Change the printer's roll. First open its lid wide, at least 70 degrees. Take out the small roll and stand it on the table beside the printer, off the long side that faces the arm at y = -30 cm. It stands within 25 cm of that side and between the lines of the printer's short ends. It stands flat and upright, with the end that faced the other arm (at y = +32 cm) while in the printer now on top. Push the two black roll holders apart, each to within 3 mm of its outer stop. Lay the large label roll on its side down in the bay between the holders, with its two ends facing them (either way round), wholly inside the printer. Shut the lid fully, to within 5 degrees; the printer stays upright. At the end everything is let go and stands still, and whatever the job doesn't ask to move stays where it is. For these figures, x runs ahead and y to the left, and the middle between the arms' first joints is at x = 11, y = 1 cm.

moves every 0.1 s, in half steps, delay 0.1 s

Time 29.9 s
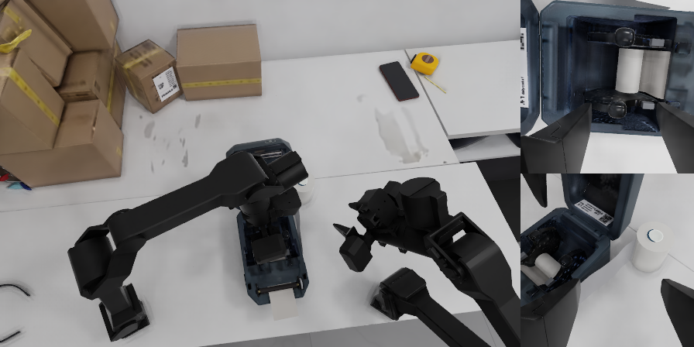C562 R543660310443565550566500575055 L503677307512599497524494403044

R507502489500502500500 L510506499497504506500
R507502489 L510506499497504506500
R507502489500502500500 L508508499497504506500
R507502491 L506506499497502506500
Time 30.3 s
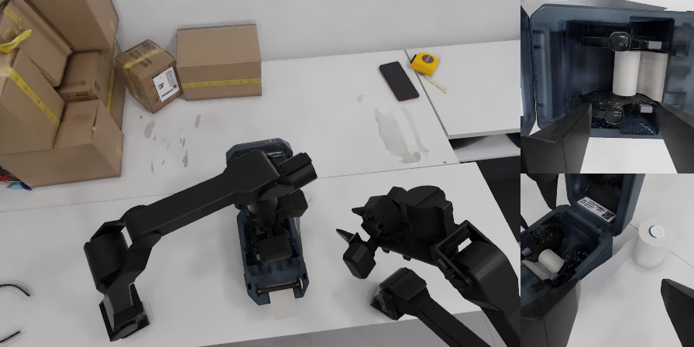C562 R545659307443564552567500574055 L505678306508600494521492403044

R505502492500502502500 L506506497498502504500
R505502492 L506506499498502504500
R505502492 L508506499498504504500
R505500492500502500500 L506504499498504504500
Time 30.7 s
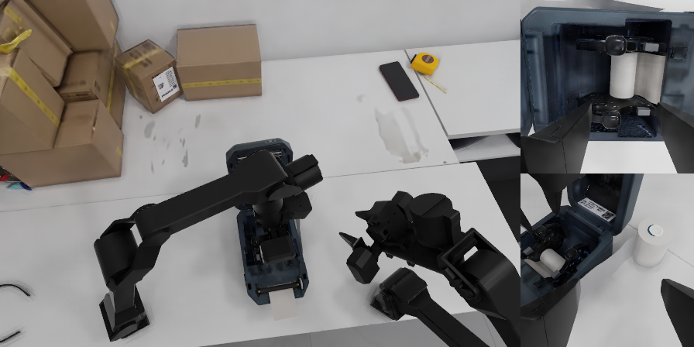C562 R546659305443563552568500574055 L507679306505600492520491402044

R505500492 L506506499498504504500
R505500492 L506506499497502506500
R505502492 L506506499
R505500492502502500500 L506506497498502504500
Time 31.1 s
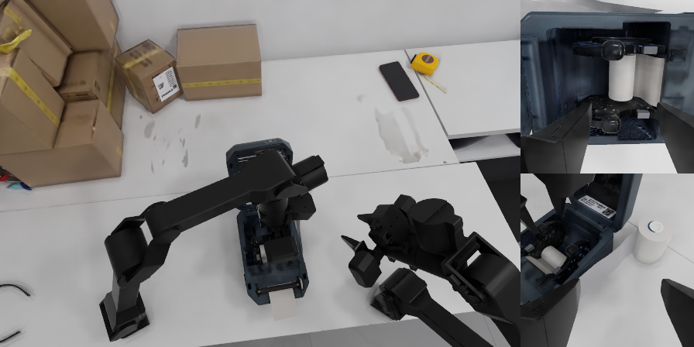C562 R547660304443563553568500574055 L508680305502600490518490402044

R505502492 L506504499498504504500
R505500494 L506504499498504504500
R505502494 L506504501
L504502500
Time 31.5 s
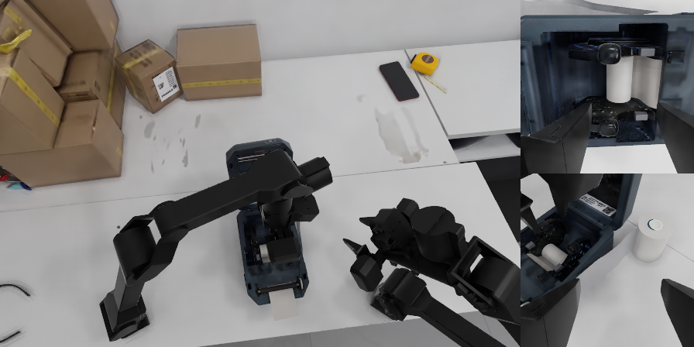C562 R548660302443563554568499573055 L509681305499599489517489402044

hold
hold
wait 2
L500512500
L502526498
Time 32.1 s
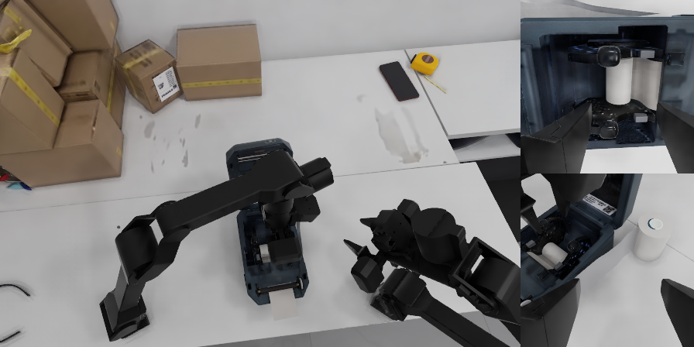C562 R548660302444562554569499573055 L509682305499599489517489402044

L502532498500500502500
L502526498
L500526498
L500530498
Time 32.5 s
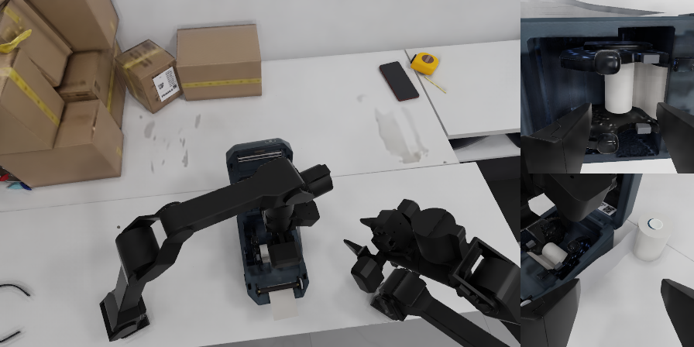C562 R548660302444562554569499573055 L509687305499599489516489402044

L500530498
L502530498
L500524498
L502524498
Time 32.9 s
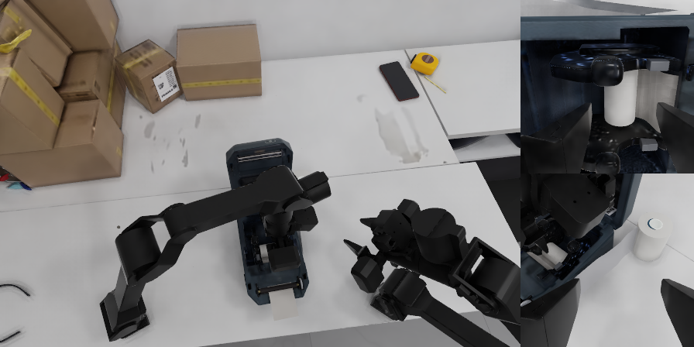C562 R548660302444562554569499573055 L509693304499599489516489402044

L502528498
L500532498
L500522498
L500522498
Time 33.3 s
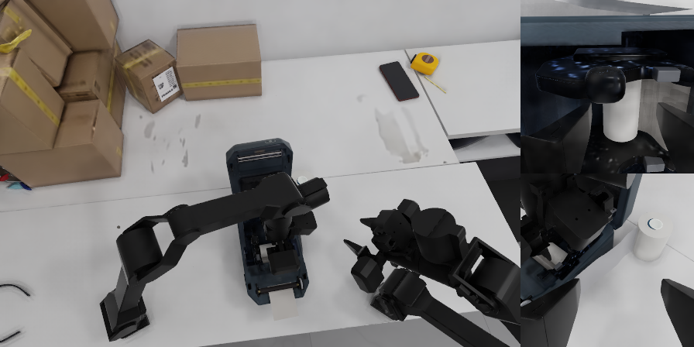C562 R548660302444562554569499573055 L510699304499599489516489402044

L502524498
L500518500
L500520500
L500524498
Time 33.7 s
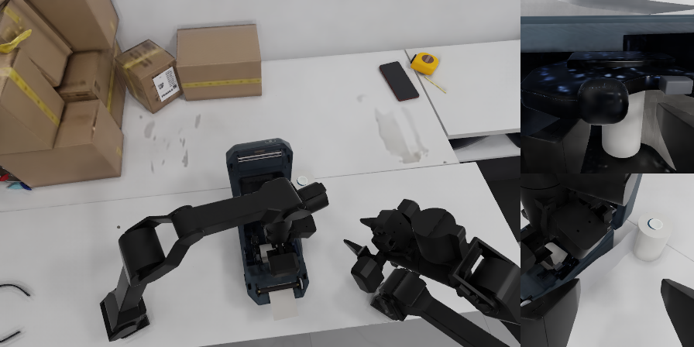C562 R548660302444562554569499573055 L510702303499599489516489402044

L500520498
L500512500
L500512498
L500508500500500500469
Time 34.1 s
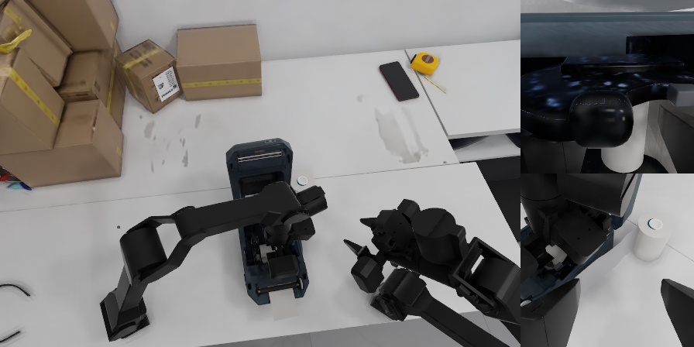C562 R548660302444562554569499573055 L510705303499599489516489402044

L498504500500500502469
L498500502500500500484
L500500502500500500487
L500500500500500500487
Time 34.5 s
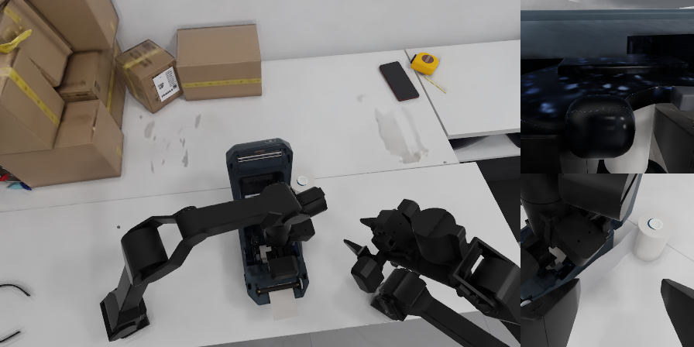C562 R548660302444562554569499573055 L509706303498599489516489402027

L502500500500500500487
L500490500
L500476500
L498470500
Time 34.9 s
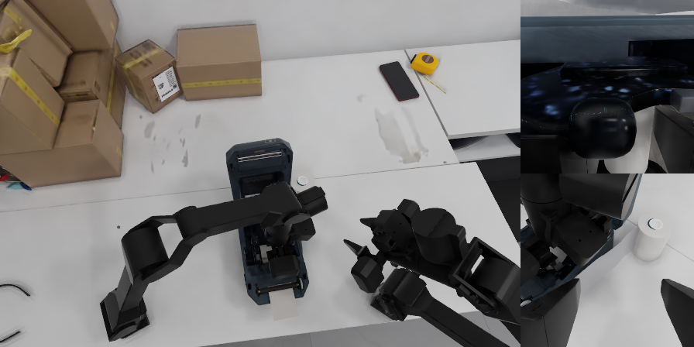C562 R548660302444562554569499573055 L510704303499599489516489402027

L500480500
L500480500
L502476498
L502468498
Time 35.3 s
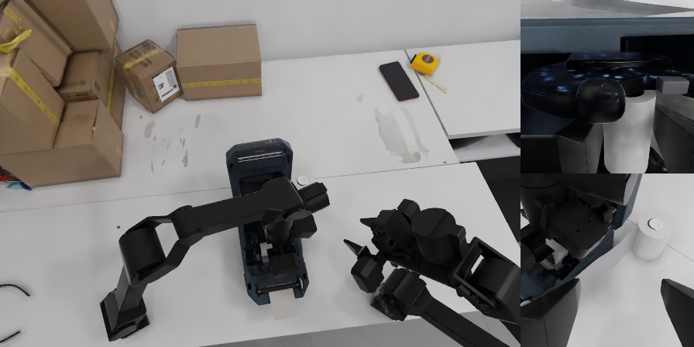C562 R548660302444562554569499573055 L510700303499599489516489402027

L500470498
L500470498
L500478498
L500478496502500496490
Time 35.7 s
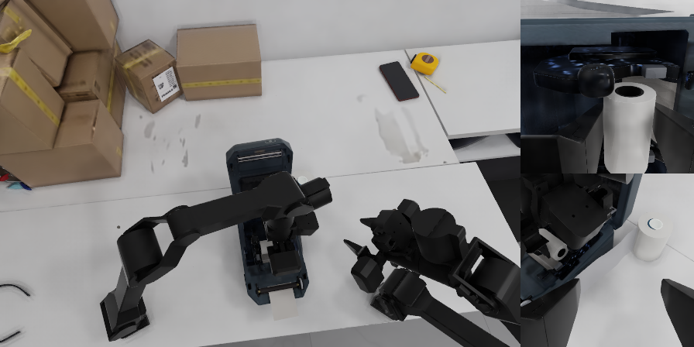C562 R548660302444562554569499573055 L510695303498599489516489402027

L500474496505500492490
L498470496505498492490
L498470498505498492490
L498470496505500492490
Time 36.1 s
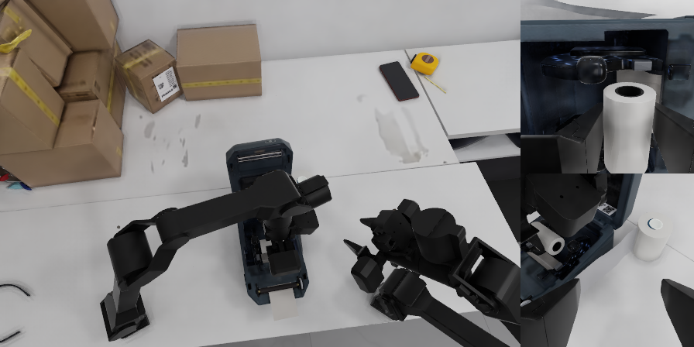C562 R548660302444562554569499573055 L510689302503600491516491402027

L498472496505500492490
L498472496507500489490
L496472498509498485490
L496470496510498483490
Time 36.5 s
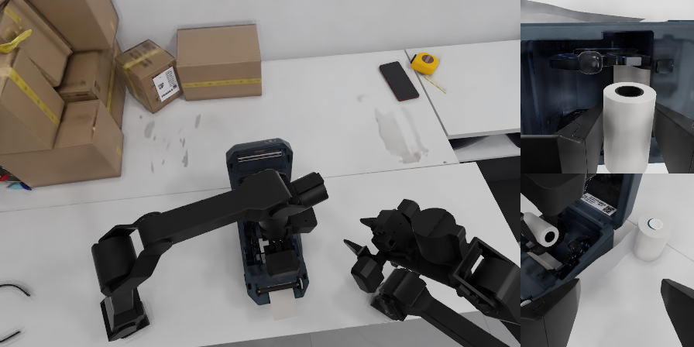C562 R548660302444562554569499573055 L510683301511599496516494401027

L498472496509498485490
L496472496509498485490
L496472496510498483490
L496470498510498481490
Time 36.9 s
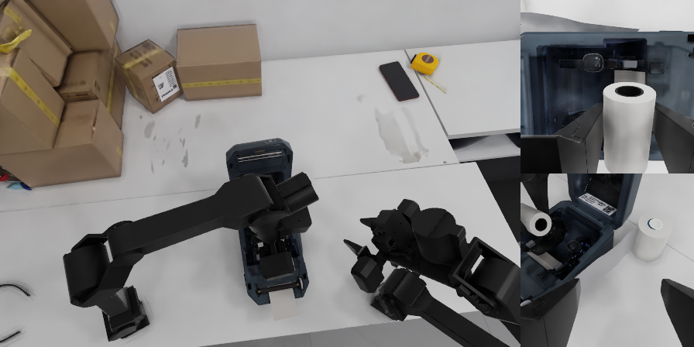C562 R548660302444562554569499573055 L509678301521598502517498401027

L498474498509498485490
L496474498509498485490
L496472496509498485490
L497470494510500483490
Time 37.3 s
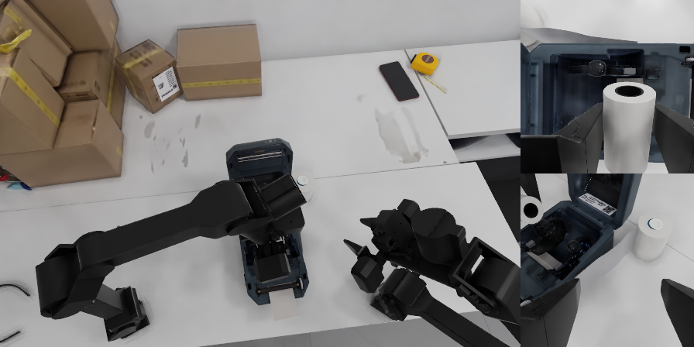C562 R548660302444562554569499573055 L509672300533594509518503402027

L498472498509500485490
L498472498509498485490
L496472496510498483490
L496470496510498483490
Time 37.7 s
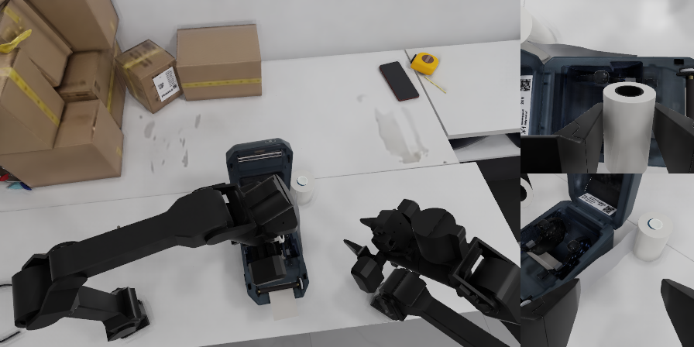C562 R548660302444562554569499573055 L508667300542590515519507402027

L498474496509498485490
L498486500482462482490
L498496500456428478490
L500500500442410475490
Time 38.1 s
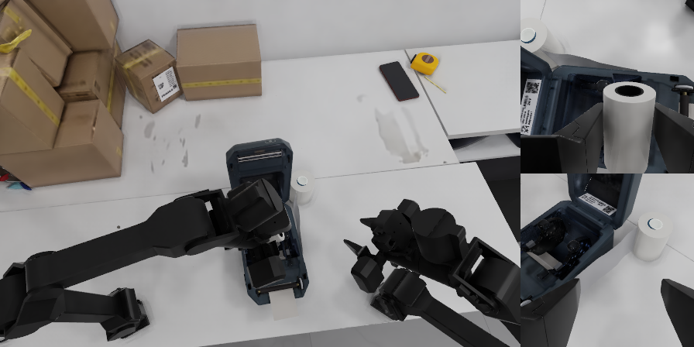C562 R548660302444562554569499573055 L508663299549585520536501407027

L500500500442410475490
R488496497500498502500 L500500500454428480490
R477492492502492504500 L500498500463444485490
R473490492504490504500 L500500500469454487490
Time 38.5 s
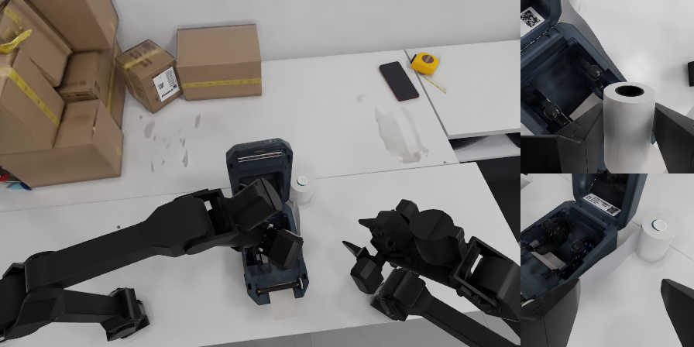C562 R546659302442561553568500574055 L508663300550584520579465450027

R474492494502490504500 L500500500471456487490
R471492491502488504500 L500500500473456488490
R472492494502490504500 L500500500473458490490
R471492491504488504500 L500498500473456488490
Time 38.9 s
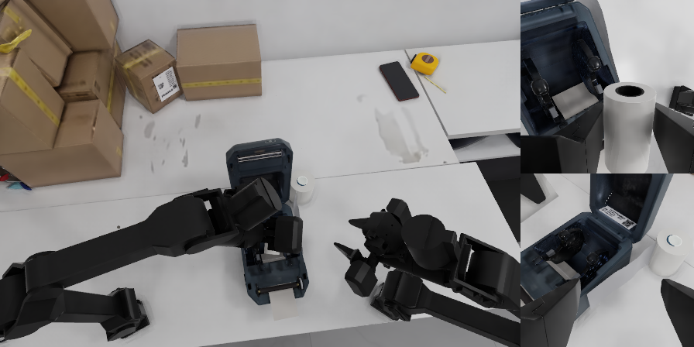C562 R540657300436558549561500579055 L508663300551584520586451485027

R472492494502490504500 L500498500471456487490
R480494494502494502500 L500500502481472492490
R480492494502494502500 L500500500483472492490
R476492494502490504500 L500500500477464490490
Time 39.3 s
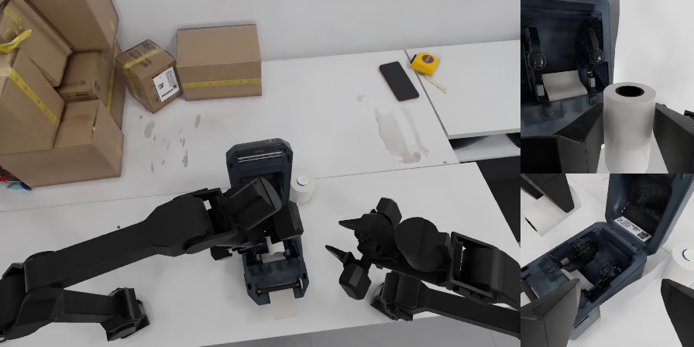C562 R536656299432557547557500582055 L508663301551584520584446511027

R472490494504488504500 L500500500471456487490
R473492492504488504500 L500500498473458488490
R480494494502492502500 L500500500483472492490
R484496497502494502500 L500500500483474492490
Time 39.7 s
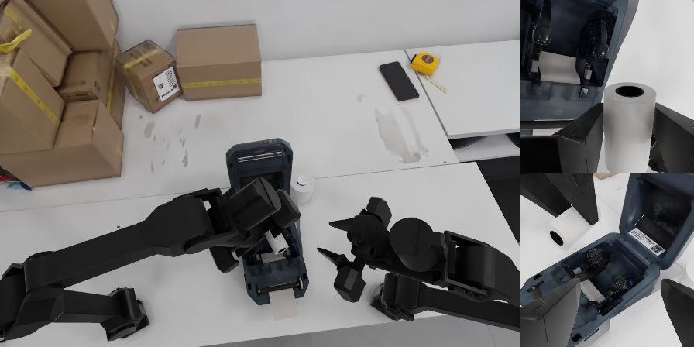C562 R531654297427554543551500586055 L508663301551583521572445542027

R480494494502492502500 L500500500481472492490
R478494494502492502500 L500500500479468492490
R480494494502492502500 L500498500483470492490
R482494494502492502500 L500500498485474493490
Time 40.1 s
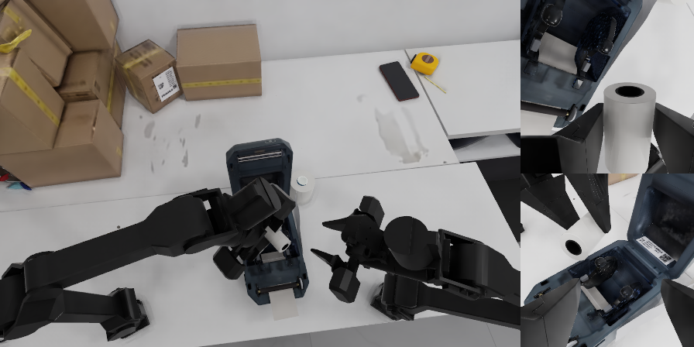C562 R528653297424552540547500588055 L508663301551583521559448562027

R484494495502494502500 L500500498485478493490
R488496495 L500500500488482495490
R488498497502496502500 L500500500488484495490
R488496497502496502500 L500498500490484495490
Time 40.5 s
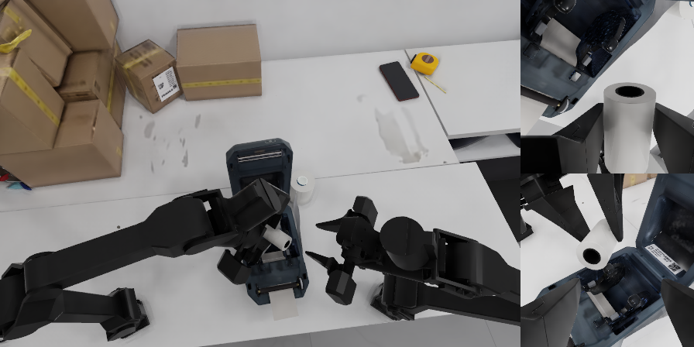C562 R525652296422550538544500590055 L508663301551583522546452575027

R490498497500496502500 L500500500490484495490
R490498495 L500500500490486497490
R492496499502496500500 L500500498490488497490
R490496497 L500498500492486495490
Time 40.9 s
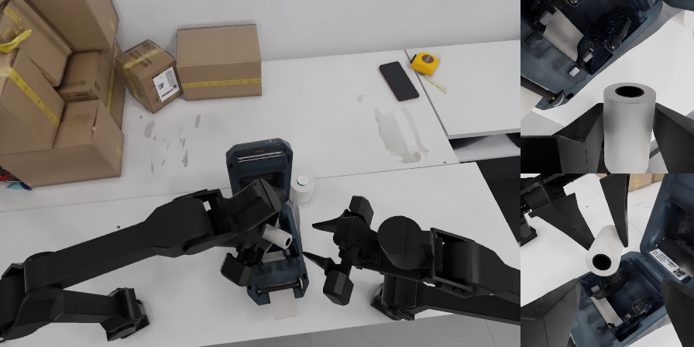C562 R523651295421549536541500591055 L508663301551583522538456582027

R492496501502498502500 L500500500492486495490
R490498497500496502500 L500500500490486497490
R490498497 L500498500490488497490
R492496497500496502500 L500500500492488495490
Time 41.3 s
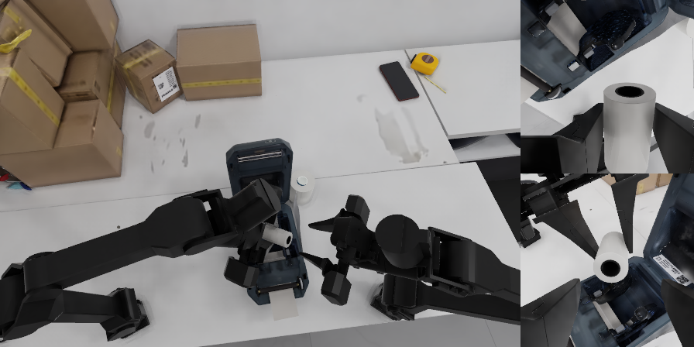C562 R522651295419548534539500592055 L507663301551583522528460587027

R490496495 L500502502492486495490
R490498497502496500500 L500502500490486497490
R490498497 L500498500490486497490
R496498500 L500498498494494497490
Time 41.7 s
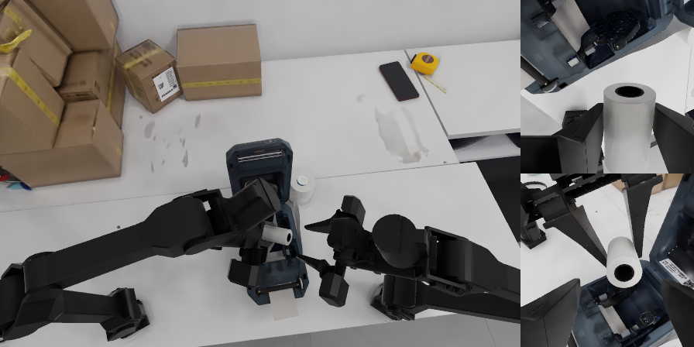C562 R520650294418548532537500593055 L507663301550584522518465592027

hold
hold
hold
hold
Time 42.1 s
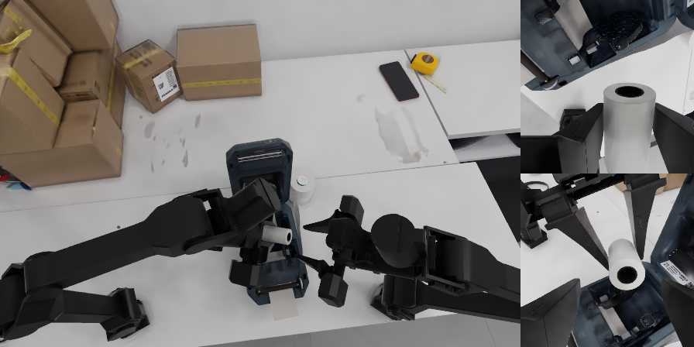C562 R519650294418548532536500593055 L507663301551584522517466593027

R491508507500500502495
R485514513500500502495
R482522517
R481518512
R481518512
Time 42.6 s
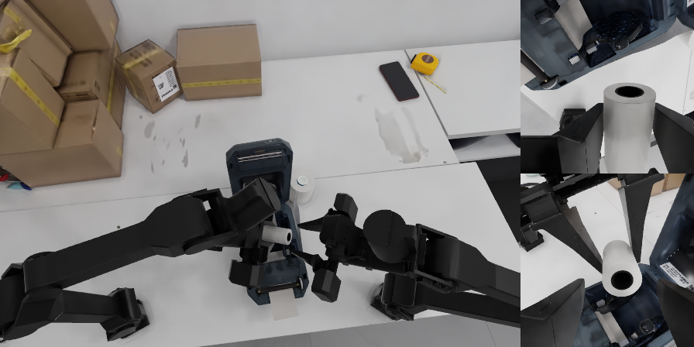C562 R517653296418547532536500593049 L507663301551583522517466593027

R479514508
R479514508
R484510505
R490506503
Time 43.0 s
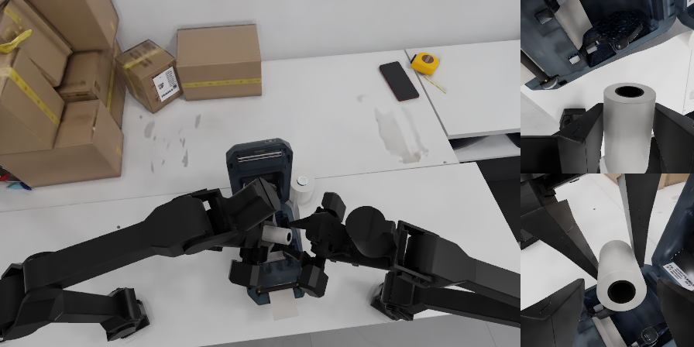C562 R512656298419549531536500593049 L507663301551583522517466593027

R496504502500500498465
R500504500500500498465
R500502500500500500478
R500500500500500500487
